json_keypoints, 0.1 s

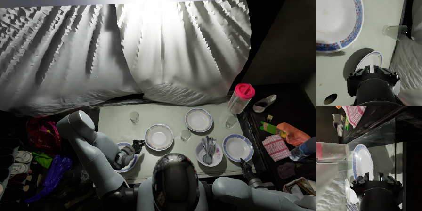R 258 -517 30, 84 1 -55, -55 0 -84, 29. L 389 140 121, 60 -40 -69, 76 3 65, 13. Camera -107 46 1352, 54 -1 -84, -4 -100 -1
{"right": {"points": [157.3, -518.1, 95.9, 271.1, -517.4, 50.8, 244.6, -517.4, 10.1]}, "left": {"points": [316.5, 188.7, 203.1, 401.6, 140.9, 131.4, 376.3, 140.0, 109.8]}}

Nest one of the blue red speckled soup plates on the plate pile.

{"right": {"points": [162.0, -517.9, 91.2, 267.7, -516.9, 33.6, 256.7, -516.9, 16.8]}, "left": {"points": [369.7, 233.5, 239.2, 448.5, 187.8, 159.1, 419.3, 178.5, 143.2]}}
